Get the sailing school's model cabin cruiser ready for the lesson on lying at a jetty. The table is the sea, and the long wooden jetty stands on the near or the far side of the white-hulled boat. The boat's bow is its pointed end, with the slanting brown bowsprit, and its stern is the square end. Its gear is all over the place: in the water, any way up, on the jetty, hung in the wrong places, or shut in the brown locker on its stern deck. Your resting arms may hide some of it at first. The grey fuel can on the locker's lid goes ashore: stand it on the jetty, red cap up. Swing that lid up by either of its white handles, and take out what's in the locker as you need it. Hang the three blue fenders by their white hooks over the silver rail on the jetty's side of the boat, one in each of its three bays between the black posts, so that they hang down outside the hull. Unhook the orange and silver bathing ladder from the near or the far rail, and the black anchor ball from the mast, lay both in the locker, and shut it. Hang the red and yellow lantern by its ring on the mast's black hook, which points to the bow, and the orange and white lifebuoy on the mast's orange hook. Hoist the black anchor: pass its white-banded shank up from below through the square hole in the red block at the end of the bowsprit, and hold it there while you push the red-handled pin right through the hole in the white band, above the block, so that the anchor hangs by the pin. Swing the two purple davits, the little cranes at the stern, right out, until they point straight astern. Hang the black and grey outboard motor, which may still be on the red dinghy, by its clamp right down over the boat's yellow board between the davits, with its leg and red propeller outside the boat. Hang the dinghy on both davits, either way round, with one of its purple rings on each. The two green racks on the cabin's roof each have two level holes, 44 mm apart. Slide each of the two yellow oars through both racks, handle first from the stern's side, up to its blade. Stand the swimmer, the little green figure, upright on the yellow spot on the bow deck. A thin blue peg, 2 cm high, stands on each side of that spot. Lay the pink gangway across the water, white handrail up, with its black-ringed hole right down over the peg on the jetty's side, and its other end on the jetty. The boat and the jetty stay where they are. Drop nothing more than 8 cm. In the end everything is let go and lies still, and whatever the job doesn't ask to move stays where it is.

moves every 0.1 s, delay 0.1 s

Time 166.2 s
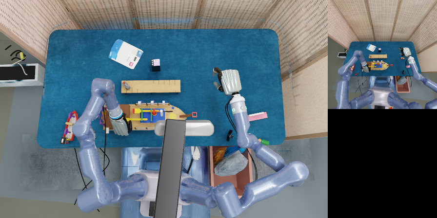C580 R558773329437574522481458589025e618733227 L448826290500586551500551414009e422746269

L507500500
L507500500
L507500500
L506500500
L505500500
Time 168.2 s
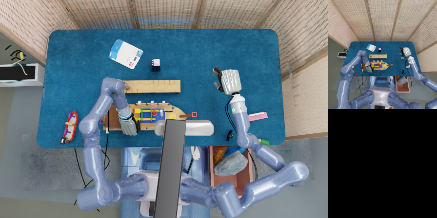C580 R558773329437574522481458589025e618733227 L459826290499586551500551414009e428745271

L507500500
L507500500
L506500500
L505500500
L505500500
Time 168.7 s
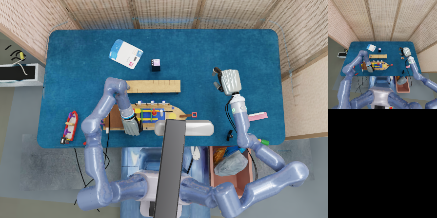C580 R558773329437574522481458589025e618733227 L461826290499586551500551414009e430745271

L505499500
L505499500
L503500500
hold
hold
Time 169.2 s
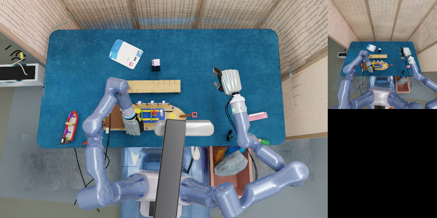C580 R558773329437574522481458589025e618731226 L462826290499586551500551414009e431745272

hold
R505490496497498503520 L501500500501500499525
R511479493493497507520 L501500500501500499525
R520466490488497509510 L500500500500500500515
R521461485484495511500 L500500501500500500505
R523459481480497510500
